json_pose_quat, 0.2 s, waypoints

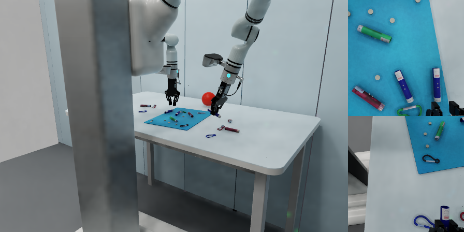R 171 -258 101, -1 35 -94, 100 -6 -3, 12. L 362 95 50, 0 0 -100, 6 100 0, 22. Camera -765 -737 390, 78 57 -28, 59 -81 -1
{"right": {"position": [0.171, -0.258, 0.101], "rotation": [0.133, -0.718, -0.673, -0.119], "gripper": 0.012}, "left": {"position": [0.362, 0.095, 0.050], "rotation": [0.001, 0.032, 0.999, -0.001], "gripper": 0.022}}

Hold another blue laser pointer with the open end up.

{"right": {"position": [0.164, -0.270, 0.088], "rotation": [0.071, -0.744, -0.659, -0.080], "gripper": 0.000}}
